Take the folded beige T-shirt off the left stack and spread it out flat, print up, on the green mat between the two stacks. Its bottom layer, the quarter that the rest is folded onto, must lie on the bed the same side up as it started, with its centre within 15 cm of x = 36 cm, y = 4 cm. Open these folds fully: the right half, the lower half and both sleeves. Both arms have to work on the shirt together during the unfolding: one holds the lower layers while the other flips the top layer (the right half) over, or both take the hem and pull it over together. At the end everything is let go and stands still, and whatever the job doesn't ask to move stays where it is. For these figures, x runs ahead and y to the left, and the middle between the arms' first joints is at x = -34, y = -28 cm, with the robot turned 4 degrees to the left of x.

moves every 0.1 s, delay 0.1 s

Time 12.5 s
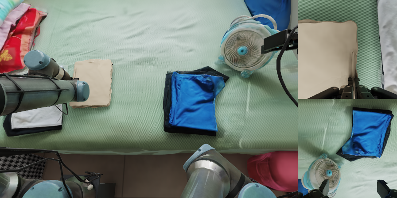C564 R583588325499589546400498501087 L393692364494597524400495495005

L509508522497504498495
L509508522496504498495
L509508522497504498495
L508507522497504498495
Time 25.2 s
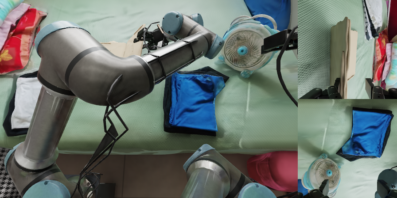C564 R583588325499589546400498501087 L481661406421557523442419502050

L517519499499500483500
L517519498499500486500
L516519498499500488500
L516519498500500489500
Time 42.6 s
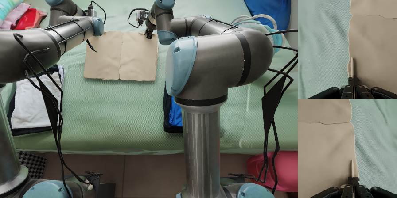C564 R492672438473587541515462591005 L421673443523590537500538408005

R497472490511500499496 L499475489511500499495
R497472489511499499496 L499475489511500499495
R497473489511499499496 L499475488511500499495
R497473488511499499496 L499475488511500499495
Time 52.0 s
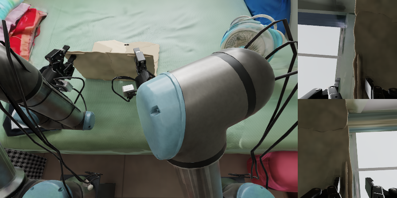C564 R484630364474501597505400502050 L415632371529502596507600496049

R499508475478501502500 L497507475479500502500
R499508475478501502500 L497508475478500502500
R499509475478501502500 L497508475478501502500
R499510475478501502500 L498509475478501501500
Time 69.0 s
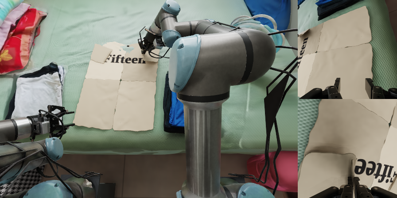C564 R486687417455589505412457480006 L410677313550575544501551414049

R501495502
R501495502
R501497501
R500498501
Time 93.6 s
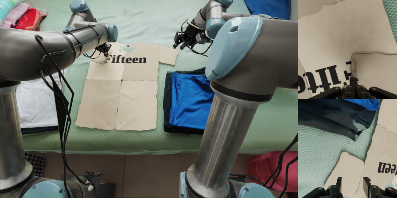C564 R535676413454589506413456480042 L431696420517598499407517533000

L492472502499500474500
L491474502499500476500
L491478501499500477500
L493484501500500484500
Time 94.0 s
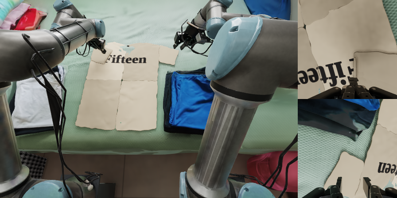C564 R535676413454589506413456480042 L430690420538593498413536533000

L495489501500500489500
L496493500500500494500
L497496500500500497500
L498498500
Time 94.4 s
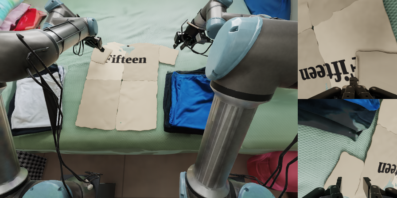C564 R535676413454589506413456480042 L429687420548588497417546533000

L499499500
hold
L500499501501500506520
L500500502501500512520
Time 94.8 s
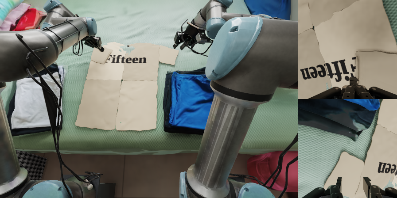C564 R535676413454589506413456480042 L428686420549587497418547533000

L501500503501500517520
L502498503501500515519
L502498503502500516505
L502498502502500516500
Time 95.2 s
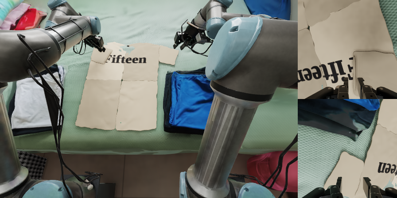C564 R535676413454589506413456480042 L428687421539592498413537533020

L502498503502500517500
L502498502502500516500
L502497503502500517500
L502497503502500518500
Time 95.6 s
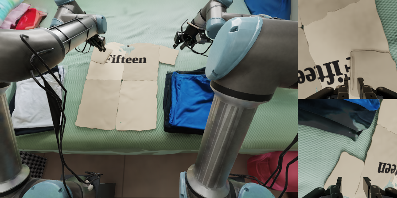C564 R535676413454589506413456480042 L428687421526596499409525533020

L503497503502500519500
L502498502501500517500
L502498502501500517500
L502498502501500517500
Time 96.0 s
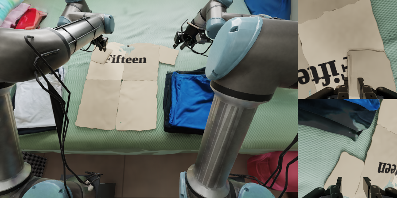C564 R535676413454589506413456480042 L429687422512599500406511533020

L502497502501500514500
L502496502501500510500
L502496502501500506500
L502497501501500503500
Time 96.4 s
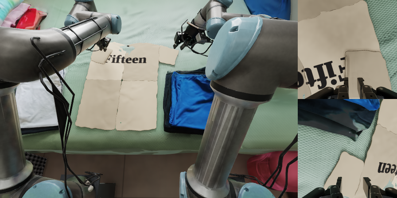C564 R535676413454589506413456480042 L429687422500600500406500533020

L502497501
L501498501
hold
hold
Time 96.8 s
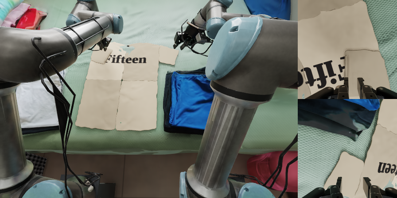C564 R535676413454589506413456480042 L429686423498600501406498533020

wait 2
L501506498
L503512497
L504517496
L505521495
L506524494
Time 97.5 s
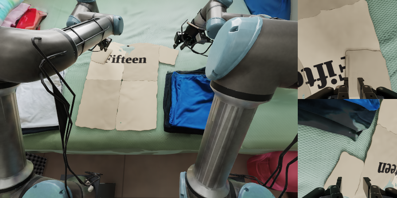C564 R535676413454589506413456480042 L430688422498600501406498533020

L507525493
L506526494
L505526496
L503521497
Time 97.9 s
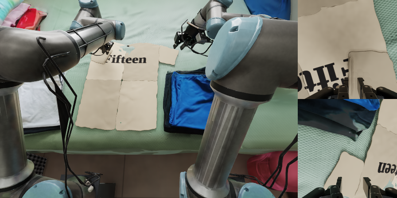C564 R535676413454589506413456480042 L431693421498600501406498533020

L502518498
L501515499
L500513499
L500511499
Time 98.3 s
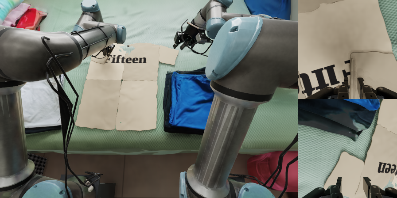C564 R535676413454589506413456480042 L432697421499600501406498533020

L500510499
L500508499
L500506499
L500505499
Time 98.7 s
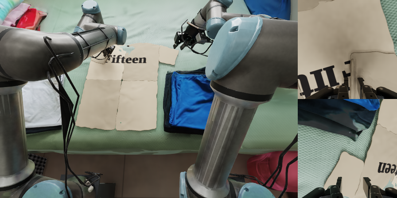C564 R535676413454589506413456480042 L432699421499600501406498533020

L500504499499499500480
L500503499499499500480
L500502500499499500480
hold
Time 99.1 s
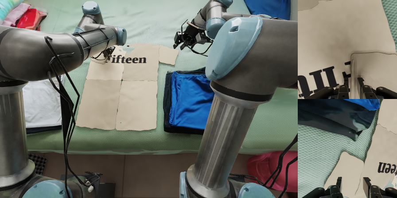C564 R535676413454589506413456480042 L432700420498600501406498533013

L500500500500500500493
L500499500500500500493
L500499500500500500494
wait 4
L499494500500500494494
L499488500500500487494
L498482500499500481494
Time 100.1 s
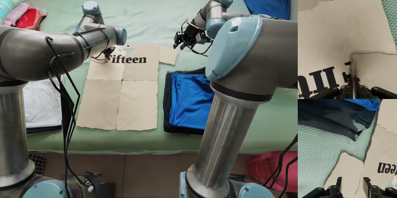C564 R535676413454589506413456480042 L432700420500600500405500533005

L497478501499500477495
L496475502499500475500
L495474502499500474500
L500500500500500500500
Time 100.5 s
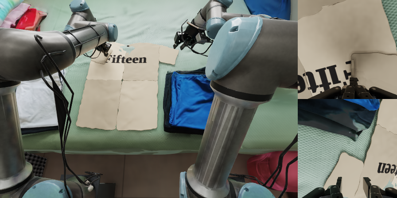C564 R535676413454589506413456480042 L431695420517599499407517532000

L500500500500500500500
L501504500500500505500
L501503500
hold
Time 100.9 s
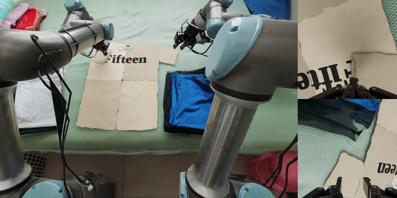C564 R535676413454589506413456480042 L431694420520598498407520532000

hold
hold
hold
L501503500501500503518
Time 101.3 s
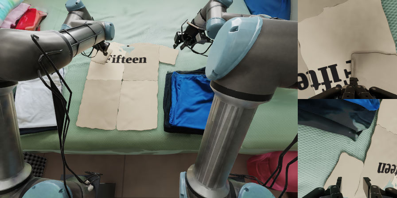C564 R535676413454589506413456480042 L431695420520598498407519532000

L501505500501500507518
L502507500501500510518
L502507501501500511517
L502507501501500511500
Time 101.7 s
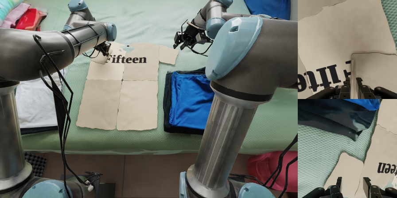C564 R535676413454589506413456480042 L431696420515599499407515532016

L501506501501500510500
L501506501501500509500
L501506500501500509500
L501506500501500508500
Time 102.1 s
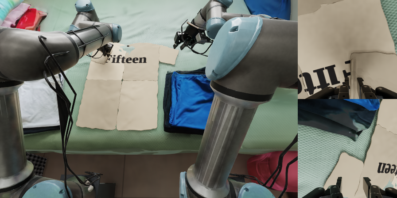C564 R535676413454589506413456480042 L432697420506600500406506532018

L501505500501500507500
L501504500500500506500
L500504500500500504500
L500504500
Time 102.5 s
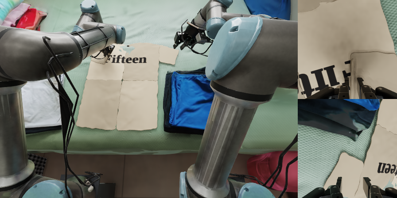C564 R535676413454589506413456480042 L432698420500600500405500533018

L500504500
L500504500
L500504500500499501500
L500504501
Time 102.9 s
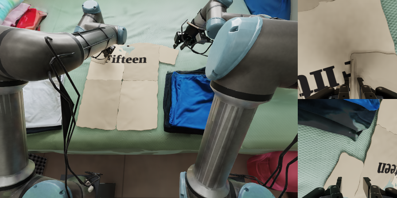C564 R535676413454589506413456480042 L432699420498600500405499533018

L500505501
L500505501
L500504501
L500503501
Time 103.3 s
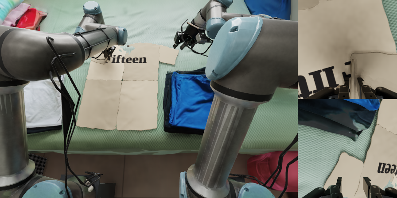C564 R535676413454589506413456480042 L432700420498600500405498532018

L500502500
hold
hold
hold
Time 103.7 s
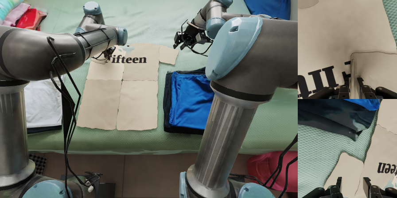C564 R535676413454589506413456480042 L432700421498600500405498532018

hold
L500501499500500500482
L500501499500500500482
L500501499500500500482
